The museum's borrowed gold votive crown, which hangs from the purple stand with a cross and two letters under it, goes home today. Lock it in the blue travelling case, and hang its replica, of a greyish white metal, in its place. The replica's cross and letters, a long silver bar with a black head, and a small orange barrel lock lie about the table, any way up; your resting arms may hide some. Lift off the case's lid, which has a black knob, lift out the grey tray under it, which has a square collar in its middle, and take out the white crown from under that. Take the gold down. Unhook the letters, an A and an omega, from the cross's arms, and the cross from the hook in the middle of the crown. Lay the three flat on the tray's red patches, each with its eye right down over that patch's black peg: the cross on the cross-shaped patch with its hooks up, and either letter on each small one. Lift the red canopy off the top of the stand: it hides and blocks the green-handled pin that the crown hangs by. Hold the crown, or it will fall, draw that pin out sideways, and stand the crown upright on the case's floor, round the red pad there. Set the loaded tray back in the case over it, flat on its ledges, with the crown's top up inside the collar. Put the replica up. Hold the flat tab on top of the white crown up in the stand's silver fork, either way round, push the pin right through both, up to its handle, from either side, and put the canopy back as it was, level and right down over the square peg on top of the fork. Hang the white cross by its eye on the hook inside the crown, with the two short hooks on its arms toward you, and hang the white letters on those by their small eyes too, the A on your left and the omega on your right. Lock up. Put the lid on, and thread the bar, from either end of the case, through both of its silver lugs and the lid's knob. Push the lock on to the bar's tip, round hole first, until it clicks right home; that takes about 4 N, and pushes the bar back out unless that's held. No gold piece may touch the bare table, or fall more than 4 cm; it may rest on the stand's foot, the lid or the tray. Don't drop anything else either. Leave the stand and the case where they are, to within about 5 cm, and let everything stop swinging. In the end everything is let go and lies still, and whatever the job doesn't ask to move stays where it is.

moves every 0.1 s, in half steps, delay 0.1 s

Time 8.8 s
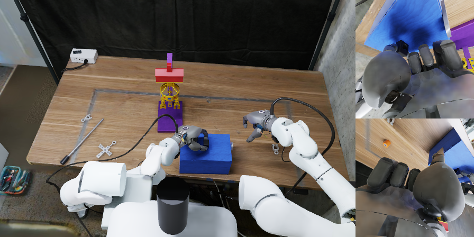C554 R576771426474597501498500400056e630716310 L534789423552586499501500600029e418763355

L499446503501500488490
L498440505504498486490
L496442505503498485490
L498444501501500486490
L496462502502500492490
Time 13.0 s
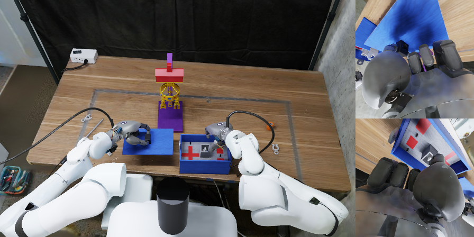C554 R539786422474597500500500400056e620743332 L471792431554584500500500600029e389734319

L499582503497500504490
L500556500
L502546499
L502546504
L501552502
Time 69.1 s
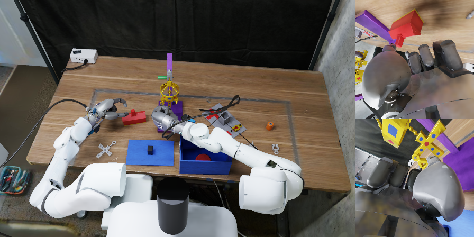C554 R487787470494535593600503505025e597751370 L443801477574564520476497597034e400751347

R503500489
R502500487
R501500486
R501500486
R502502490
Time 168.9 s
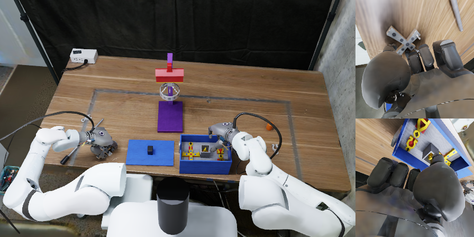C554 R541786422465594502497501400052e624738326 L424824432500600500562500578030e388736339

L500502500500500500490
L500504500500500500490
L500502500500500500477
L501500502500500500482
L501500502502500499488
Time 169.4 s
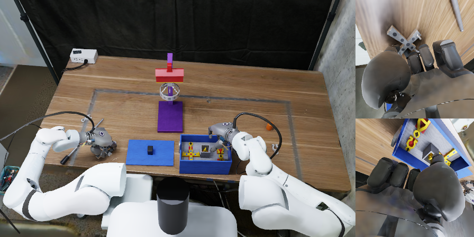C554 R541786422465594502497501400052e624738326 L424824431500600500562500578014e388736339

L501500502502500499488
L500500500500500500488
L500484500
L500468500
L498458501
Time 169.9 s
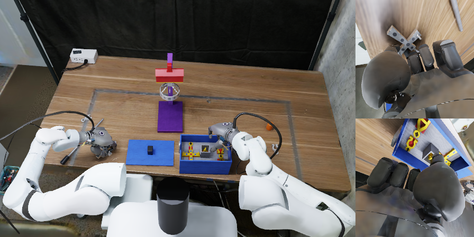C554 R541786422465594502497501400052e624738326 L424822431500600500562500578014e388736339

L497460499
L499476498
L500492500
hold
hold
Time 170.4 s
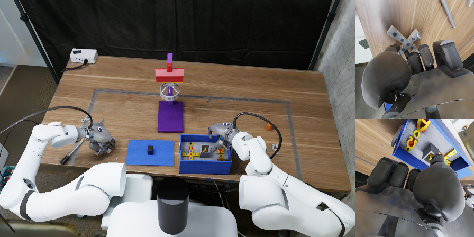C554 R541786422465594502497501400052e624738326 L424816432500600500562500578014e387734337

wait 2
L507500512500484500490
L514502527500468500490
L521502532499462498490
L523500535499464498490
L525496539502464499490
L529498541502462499490
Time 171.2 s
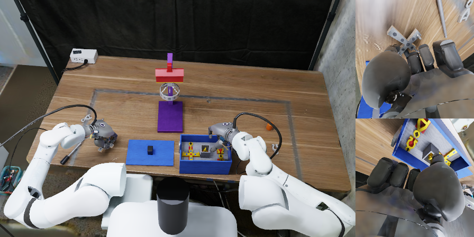C554 R541786422465594502497501400052e624738326 L426817439499600499538501592014e390740333

L533496541501462497490
L534496543501464497490
L534494547501464497490
L535494549501464497490
L538492550503464496490
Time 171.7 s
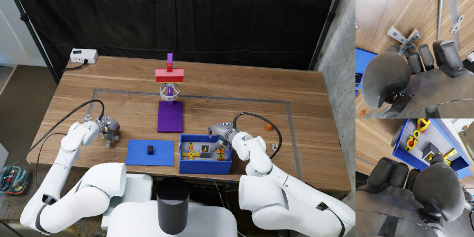C554 R541786422465594502497501400052e624738326 L431817450499600499505501600014e399751332

L538490550503464496490
L539492547501464497490
L539492547501464497490
L540492546503464496490
L538494546503464496490
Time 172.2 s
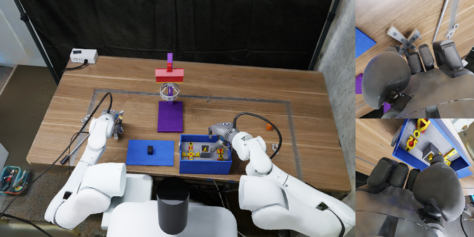C554 R541786422465594502497501400052e624738326 L436816461498600499471501596014e412762340

L536498542500462496490
L535500540500462496490
L534500539501464497490e564516561
L529500534501464497490e564508561
L524508528501470497490
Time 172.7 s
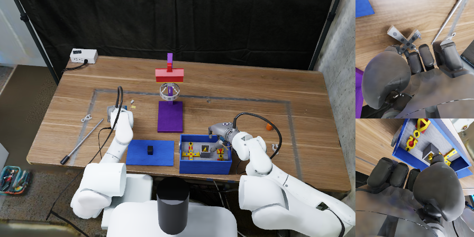C554 R541786422465594502497501400052e624738326 L441816470499600499440500580014e428768352

L522518520501476497490
L512516510499486498490
L508518502
L501516502
L502520499
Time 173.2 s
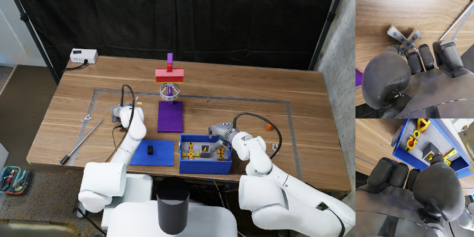C554 R541786422465594502497501400052e624738326 L444819474500600500430500571014e437769358

L501518497
L501516497
L501516497
L501518497
L500514496
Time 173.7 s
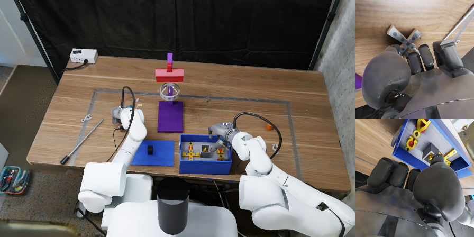C554 R541786422465594502497501400052e624738326 L444822474500600500430500571014e438769358

L500508496
L501504497
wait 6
L500500500500500500515
L500500500500500500515
L500500500500500500513
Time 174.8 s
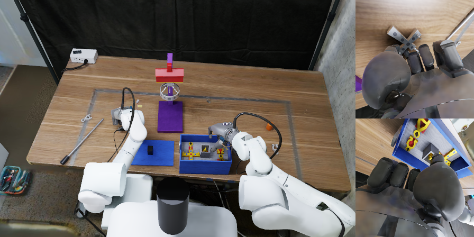C554 R541786422465594502497501400053e624738326 L444824474500600499429501571019e438769358

hold
hold
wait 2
L500472500
L500444500500502500500
L498444501503520501500
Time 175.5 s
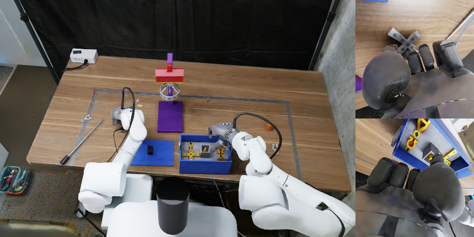C554 R541786422465594502497501400053e624738326 L444821473501600498429502571025e436769357

L496464497503536501500
L484480486501540502500
L483482484501538502500
L483480484502538504500
L484482483502540504500
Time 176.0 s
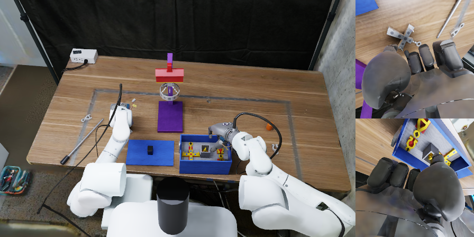C554 R541786422465594502497501400053e624738326 L445814471502600498454502589025e422766352

L484484486502540504500
L483486489501538502500
L485488492501538502500
L484492495502538504500
L483498498502538504500
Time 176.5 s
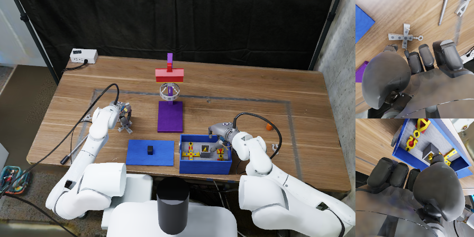C554 R541786422465594502497501400053e624738326 L445812467501600499489501599025e408758348

L486498499501538502500
L485498501501538502500
L485494506502540504500
L486496507502540504500
L489498506501538502500
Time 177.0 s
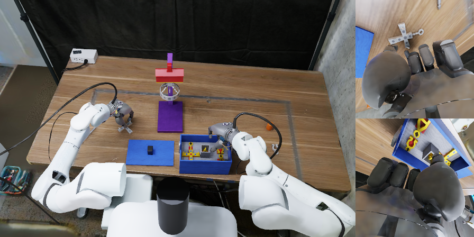C554 R541786422465594502497501400053e624738326 L444812466501600499525500597025e400750353

L493502504501538502500
L492502502501540502500
L494508501500540500500
L493508504500534500500
L496506505500522500500
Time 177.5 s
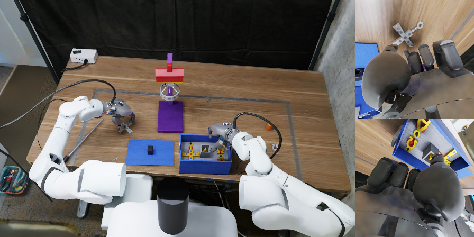C554 R541786422465594502497501400053e624738326 L443814465500600500557500582025e398742366

L498502505501518502500
L500508500500520500500
L500510500500522500500
L499508503500520500500
L503498505502510499500e499478523
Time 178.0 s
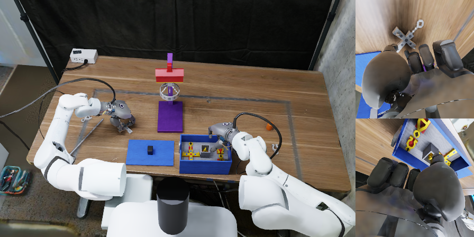C554 R541786422465594502497501400053e624738326 L443817464500600500571501570025e400739375

L503494505e493484508
hold
hold
hold
L501496502
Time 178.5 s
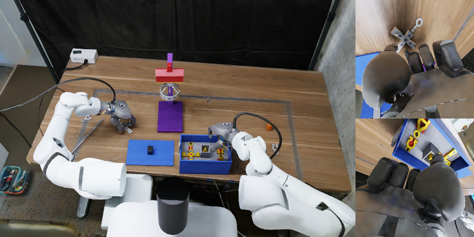C554 R541786422465594502497501400053e624738326 L443817465500600500573500568025e400737377

hold
hold
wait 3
L500506500
L501510502
L501514502
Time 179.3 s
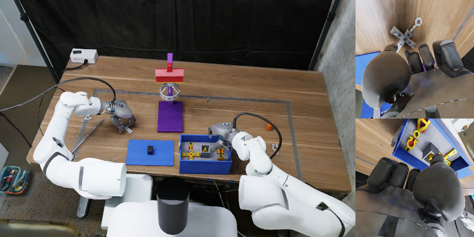C554 R541786422465594502497501400053e624738326 L443817465500600500573500568025e400736378

L502516504497498499500
L499516503
L501514502e497492504
L500514500e494490501
L495518498
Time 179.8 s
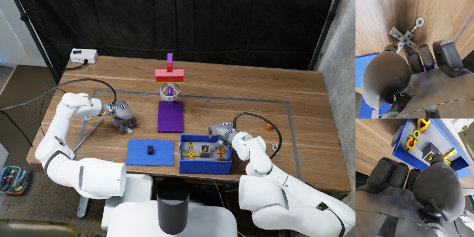C554 R541786422465594502497501400053e624738326 L444820466501600500573500569025e401736379

L495516498
L498512501
L501510502
L500510500
L500508500
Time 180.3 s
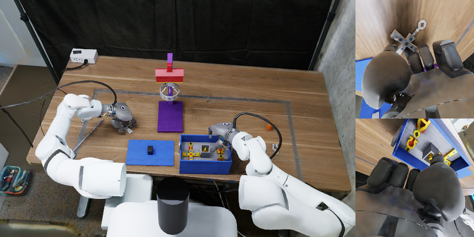C554 R541786422465594502497501400053e624738326 L443823465500600499573500569025e401736380

L500510500
L500510500
L498510501
L498512501
L500500500
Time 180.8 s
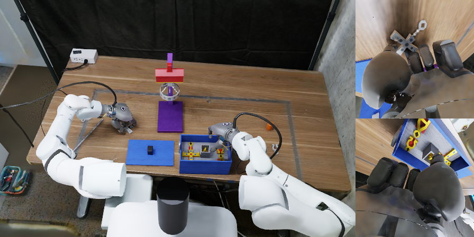C554 R541786422465594502497501400053e624738326 L443824466501600500573500568025e401736380

hold
hold
hold
L498502501502500499493
L498504501502500499493
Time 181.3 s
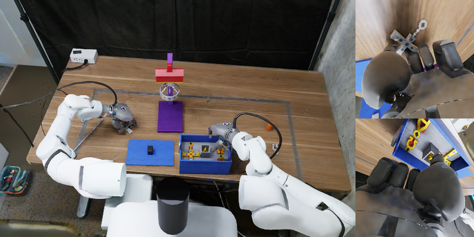C554 R541786422465594502497501400053e624738326 L443824466500600499573500569025e401736380

L498504501500500500478
L500502500500500500481
L500502500500500500490
L502502499499500498490
L502502499499500498490
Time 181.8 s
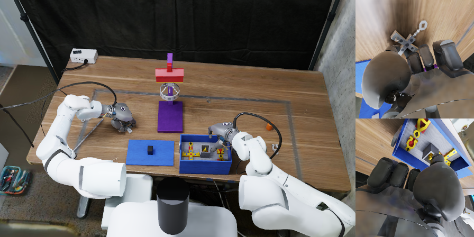C554 R541786422465594502497501400053e624738326 L443824466501600500573499569013e401736380

L499484498
L501466497
L501452502
L500450504
L499468503e485480497
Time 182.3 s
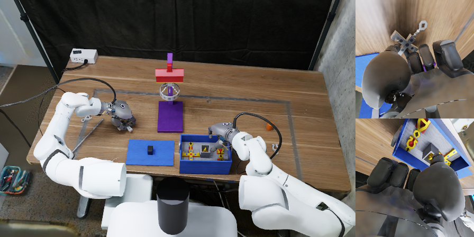C554 R541786422465594502497501400053e624738326 L444818465501600499573500569013e400735379

L499486503e491486500
hold
hold
hold
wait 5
R520496521508514498487 L513494500514508506490
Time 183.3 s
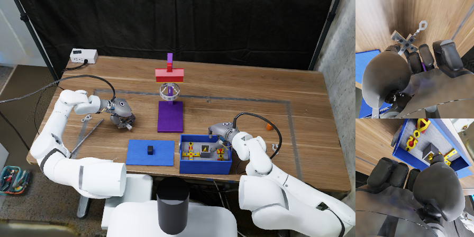C554 R541786422465594502497501400053e623739326 L443815466501600499573499569013e398733378

R542492541516526496487 L528488501527514513490
R526496527511518499494 L527490495520510508490
R527498524510520502500 L531492490519510506490
R545494537515528499500 L534492496526512511490
R535498527511520499500 L532490492520512508490
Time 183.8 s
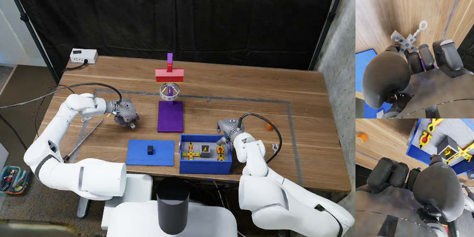C554 R550783431469593519479512403041e621742325 L448813467494598518578493562013e394733371

R533502523509522500500 L536492488519512506490
R552498534511530499500 L537490496526512511490
R532504522507522501500 L535490493519510506490
R535508520507522501500 L539492488520512508490
R552510525507530501500 L541486496529514512490
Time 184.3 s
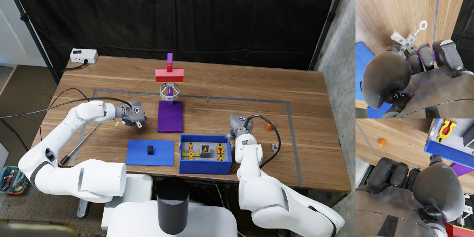C554 R560783437476591533459522411041e617748326 L457810466489592538585489552013e391733365

R539510518504522500500e465538494 L538488491519510506490
R539514513504522500500e456542485 L539492488517510507490
R557518513505532502500 L541486496526512511490
R545518508502526504500 L541488492519510506490
R541522505501524502500e451536485 L540494486516510505490
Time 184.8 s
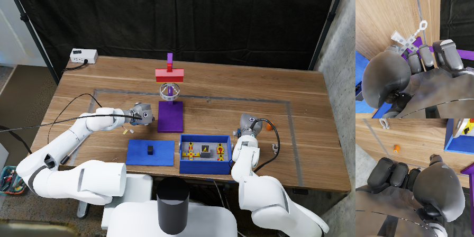C554 R573785442485589543440526425041e607757324 L466806467486581558591486540013e391734361

R556524507503530501500e436544477 L540490495525512509490
R549530499499526503500 L540492490519512506490
R550532496497524504500 L543496486517512507490
R560532498500530504500e439530487 L542490494524512510490
R552528500499526503500e431532485 L543490491519510506490
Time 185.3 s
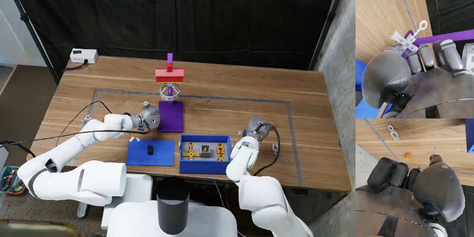C554 R584790442493588547424526440041e597764322 L474804466486567573595488529013e391737358

R554534494496526505500 L542492489519510506490
R562536494494532506500 L542488494525512509490
R551528498496526505500e438522510 L540492490519510506490
R547528502496526505500e429522515 L540494490519512506490
R559538496492532506500 L540488495525514509490
